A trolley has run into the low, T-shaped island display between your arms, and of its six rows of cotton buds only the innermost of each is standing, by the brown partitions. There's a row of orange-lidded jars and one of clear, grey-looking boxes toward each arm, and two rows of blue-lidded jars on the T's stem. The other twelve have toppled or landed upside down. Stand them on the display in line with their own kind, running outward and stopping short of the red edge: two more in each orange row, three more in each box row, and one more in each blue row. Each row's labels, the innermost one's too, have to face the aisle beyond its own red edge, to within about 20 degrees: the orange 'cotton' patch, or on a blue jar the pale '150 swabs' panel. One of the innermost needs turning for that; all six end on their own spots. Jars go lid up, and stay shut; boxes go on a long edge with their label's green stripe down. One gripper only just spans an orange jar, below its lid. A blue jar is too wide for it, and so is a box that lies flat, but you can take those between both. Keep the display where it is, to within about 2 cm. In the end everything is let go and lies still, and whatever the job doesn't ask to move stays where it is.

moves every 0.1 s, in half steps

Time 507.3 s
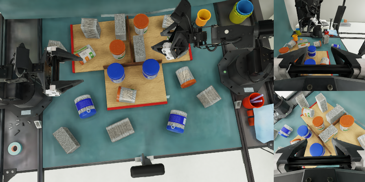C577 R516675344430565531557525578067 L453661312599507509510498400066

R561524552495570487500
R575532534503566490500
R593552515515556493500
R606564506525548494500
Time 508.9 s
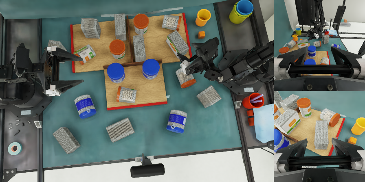C577 R547704346455548576586499552067 L453661312599507509510498400066

R503496506
R502496504
R502498504
hold
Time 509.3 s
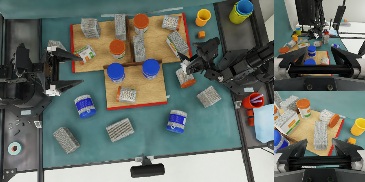C577 R547704347455547576586499551067 L453661312599507509510498400066

hold
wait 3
R484512519498504500500
R468526535496506500500
R463534549498506500500
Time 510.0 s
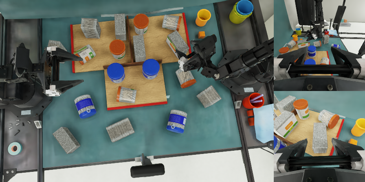C577 R545706351457547577587500549067 L453661312599507509510498400066

R459534546
R466530535
R471522527
R484514515500500500500
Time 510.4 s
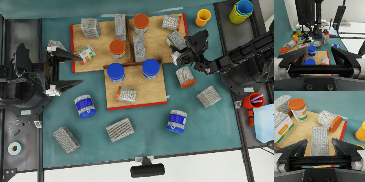C577 R541711358458547577588499548067 L453661312599507509510498400066

R496508504498500498500
R498504498498498498460
R496502498500498500460
R496500498500500500471
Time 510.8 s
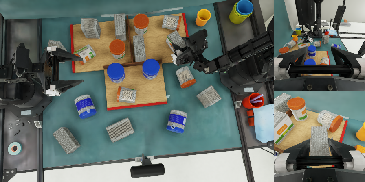C577 R540712359458548577588499548045 L453661312599507509510498400066

R496500498500500498480
R496500498500500500480
R496500500500500500480
hold
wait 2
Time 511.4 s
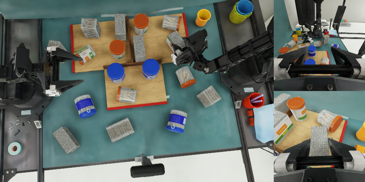C577 R540712359458548577588499548045 L453661312599507509510498400066

hold
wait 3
R498474500
R498450500500500504490
R496420500493510509490
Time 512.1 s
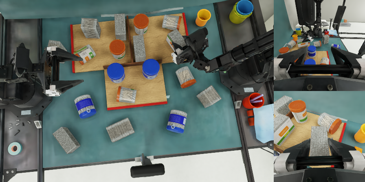C577 R540707359459548578588498547045 L453661312599507509510498400066

R498406500489522511490
R498414504478536500490
R499430506469544487490
R497456508454546477490
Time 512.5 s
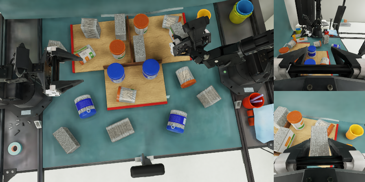C577 R540694360478560577596497529045 L453661312599507509510498400066

R497474510444544472490
R495488510434538473490
R495496508430532477490
R493504507425524485490
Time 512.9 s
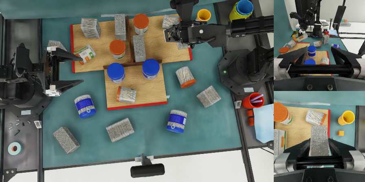C577 R540693363507587549598485512045 L453661312599507509510498400066

R491510507423520490490
R489518505422516496490
R492524503421514502490
R490532501421512508490
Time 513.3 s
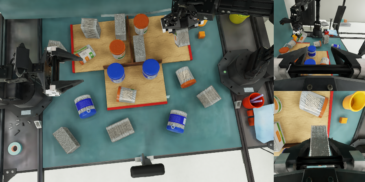C577 R541699365516599502598484512045 L453661312599507509510498400066

R488540501422510512490
R488550499430512513490
R490554499437512512490
R492556495457510508490
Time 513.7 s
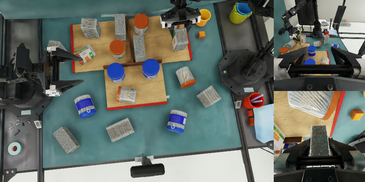C577 R541711365511591460599493512045 L453661312599507509510498400066

R497554494476508504490
R497542494490504503490
R497534494
R494516499
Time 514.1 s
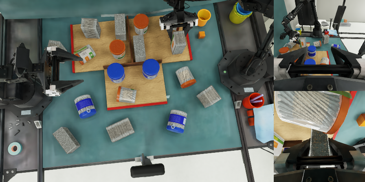C577 R541718365510588453599495511045 L453661312599507509510498400066

R492504501502502504490
R494504503
R494504501
R494504501
R494506501
R494504501
R494506501
R494506501
R494504501
R492504503
R494504501
R494504501
R494504503
R494504501
R498504502
R502504504
R502504504502502502514
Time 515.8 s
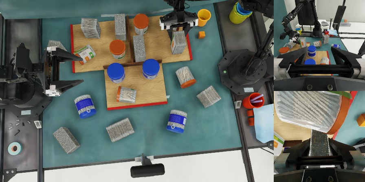C577 R541718365510588453599495511046 L453661312599507509510498400066

R500504502504502502507
hold
hold
hold
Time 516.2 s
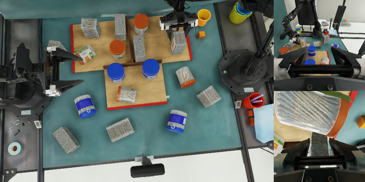C577 R541719365509588454599495511052 L453661312599507509510498400066

R498496500
R498496500
R495468514502500504500
R491440529503500506500
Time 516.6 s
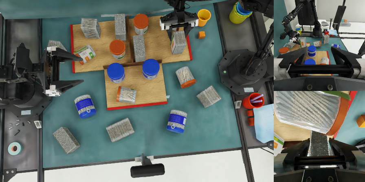C577 R541717365509588454599496511052 L453661312599507509510498400066

R490422541506500505500
R491416547506502503500
R495406532522506500500
R496396516538508498500
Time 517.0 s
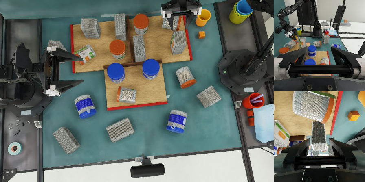C577 R541703371508591460600494507052 L453661312599507509510498400066

R500380484561510494515
R501374454573510489515
R501388424583510490509
R507412408587510493500
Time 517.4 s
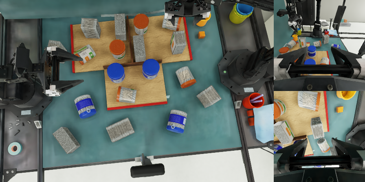C577 R542682361512599502599488492066 L453661312599507509510498400066

R511452405591506499500
R511480405592500503500
R511520413592490509500
R508546420594480509500
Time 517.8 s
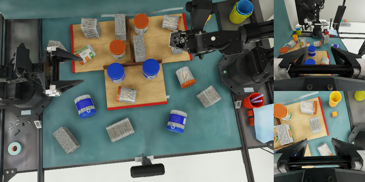C577 R544679342509584553599498486066 L453661312599507509510498400066

R504572440592470507500
R500592458592466501500
R497594490581472494500
R497590514569480489500
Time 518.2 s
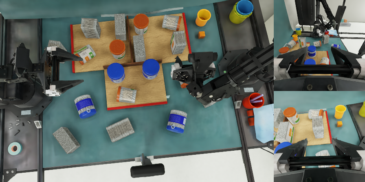C577 R545694333497549587600503502066 L453661312599507509510498400066

R494562538543488490500
R493538546523492494500
R495516532510496497500
R496508518506500499500
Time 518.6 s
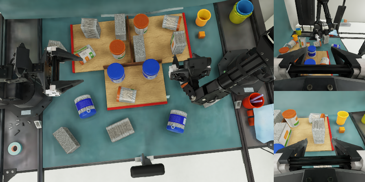C577 R544700338495538592600500506066 L453661312599507509510498400066

R497502508
R497502506
R498502504
R498502504
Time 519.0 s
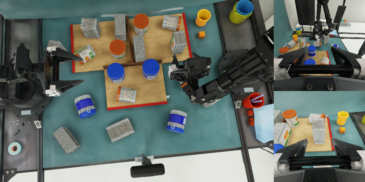C577 R544701338494537593600499506066 L453661312599507509510498400066

R500502504
hold
hold
hold
